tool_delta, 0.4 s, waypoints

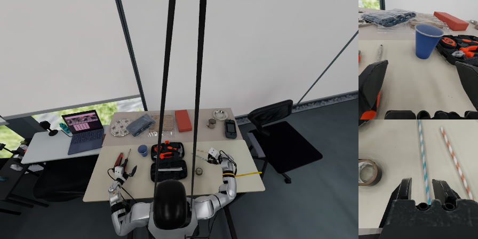R 209 943 447, -51 80 32, 55 1 84, 27. L -328 911 392, 29 17 94, 95 -14 -27, 82. Camera 994, 0 75 66, 100 0 0

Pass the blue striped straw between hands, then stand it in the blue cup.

R495511521506480490499
